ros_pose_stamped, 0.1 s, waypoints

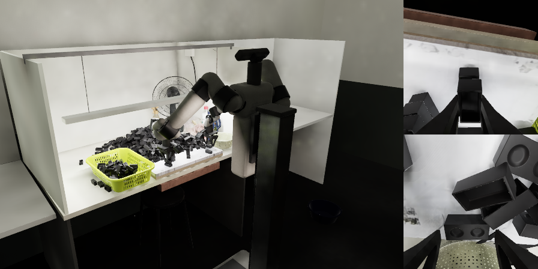R 519 -226 21, 2 -11 -99, 99 10 1, 57. L 459 142 36, 1 1 -100, -17 98 0, 21. Camera -848 990 753, 72 -60 -34, -64 -77 0
right_pose: {position: {x: 0.5191, y: -0.2264, z: 0.0208}, orientation: {x: 0.668, y: 0.742, z: -0.034, w: 0.043}}
right_gripper: {position: 0.0572}
left_pose: {position: {x: 0.4589, y: 0.1416, z: 0.0365}, orientation: {x: -0.087, y: 0.996, z: 0.003, w: 0.003}}
left_gripper: {position: 0.0209}

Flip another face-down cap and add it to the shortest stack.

right_pose: {position: {x: 0.5192, y: -0.2260, z: 0.0162}, orientation: {x: 0.666, y: 0.745, z: -0.028, w: 0.042}}
right_gripper: {position: 0.0585}
left_pose: {position: {x: 0.4588, y: 0.1421, z: 0.0342}, orientation: {x: -0.086, y: 0.996, z: -0.002, w: 0.000}}
left_gripper: {position: 0.0146}
